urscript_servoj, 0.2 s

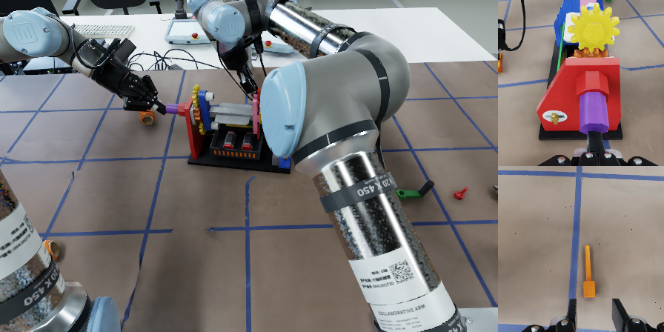R joints 112 -26 31 -86 -114 110, 765 -34 71, 2 -42 -91, -100 -6 0, 36. L joints -75 -116 -94 -87 48 -233, 589 214 145, -14 -73 -67, -98 19 0, 0. Camera -16 -11 612, 65 0 -76, -2 -100 -2
servoj([1.9623, -0.4550, 0.5365, -1.5083, -1.9971, 1.9278]) # right
rq_move(149) # right
servoj([-1.3014, -2.0221, -1.6428, -1.5101, 0.8413, -4.0651]) # left
rq_move(255) # left

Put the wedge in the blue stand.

servoj([1.9518, -0.4536, 0.6078, -1.5868, -1.9991, 1.9144]) # right
rq_move(150) # right
rq_move(254) # left
